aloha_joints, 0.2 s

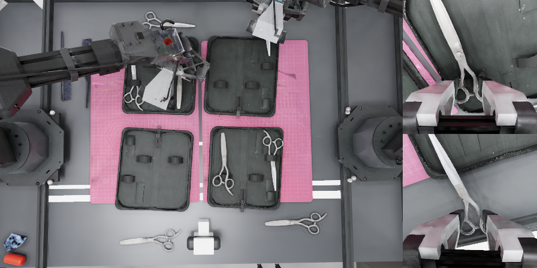R joints -49 26 5 -7 57 -115, 349 -179 42, 10 0 -99, 33 94 3, 23. L joints 25 28 2 7 58 135, 209 55 36, 12 0 -99, 41 91 5, 25. Camera -3 1 700, 5 0 -100, -1 -100 0
[0.432, 0.486, 0.037, 0.120, 1.005, 2.357, 0.44, -0.860, 0.445, 0.084, -0.116, 0.994, -2.015, 0.41]

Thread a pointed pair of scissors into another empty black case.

[0.430, 0.491, 0.036, 0.124, 1.004, 2.356, 0.00, -0.860, 0.445, 0.084, -0.116, 0.994, -2.015, 0.00]
